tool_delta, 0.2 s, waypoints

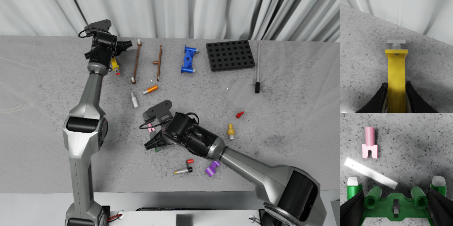R -7 695 201, -15 96 24, 87 1 49, 66. L -233 702 542, -22 79 57, 93 0 36, 18. Camera 740, 0 93 37, 100 0 0

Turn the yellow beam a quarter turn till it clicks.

R532536480501515511458 L522495482501511508482
